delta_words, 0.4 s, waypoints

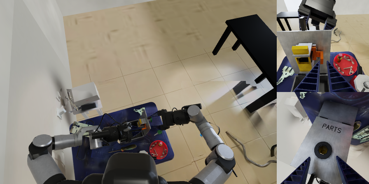R 98 1063 338, -82 56 7, 18 38 -91, 59. L 22 1067 283, 91 34 24, 26 -1 -97, 17. Camera 1272, 1 89 46, 100 -1 0

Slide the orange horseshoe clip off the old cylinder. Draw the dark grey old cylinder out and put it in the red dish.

R left 19 down 13 away 3 tipaway 0 open 1 L right 21 down 9 away 10 tipaway 0 open 1
